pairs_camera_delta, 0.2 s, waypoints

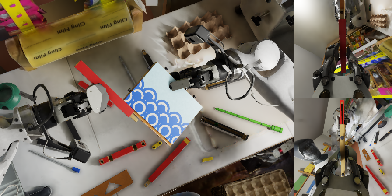R 60 -29 778, -91 32 -25, -30 -10 95, 13. L -102 -9 724, 90 -37 23, -30 -15 94, 19. Camera 1063, 0 -30 -95

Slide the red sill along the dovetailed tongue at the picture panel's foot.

R: position x=+2 y=-2 z=-1 rotation rx=+0.1 ry=+0.5 rz=-0.1 grip=-13 | L: position x=+2 y=+1 z=+1 rotation rx=-0.1 ry=+0.0 rz=+0.2 grip=-15
